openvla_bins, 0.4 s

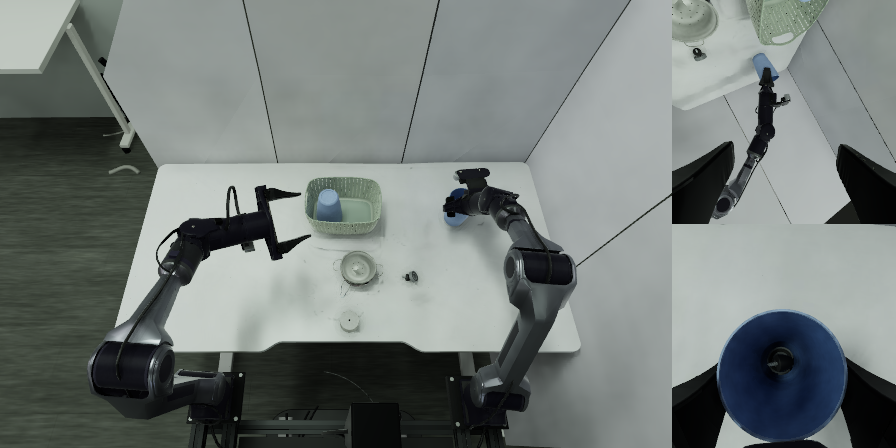R 351 -53 1090, -5 -1 100, 99 -12 5, 75. L -79 -17 834, 85 -21 48, -22 -97 -3, 85. Camera 1015, -1 -48 -88

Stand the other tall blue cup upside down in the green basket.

124 124 117 128 126 129 86 146 131 170 74 140 130 219
